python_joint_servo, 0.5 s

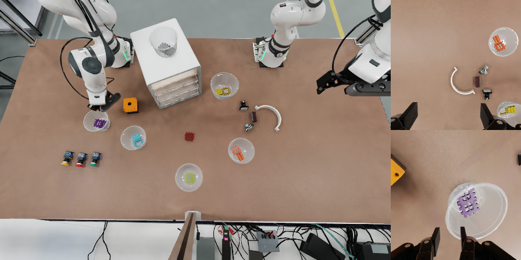R joints 6 -8 5 -153 -34 141 -19, 412 -513 138, 8 -36 -93, 84 -48 26, 34. L joints 1 -6 -7 -96 2 90 -4, 519 492 485, 0 3 -100, -1 -100 -3, 89. Camera 844 38 1050, -31 -2 -95, -1 100 -2
right.servo_j([0.098, -0.138, 0.089, -2.665, -0.599, 2.454, -0.336])
right.gripper.move(0.034)
left.servo_j([0.025, -0.110, -0.123, -1.670, 0.027, 1.563, -0.070])
left.gripper.move(0.089)

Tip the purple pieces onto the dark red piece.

right.servo_j([0.096, -0.123, 0.095, -2.678, -0.646, 2.486, -0.284])
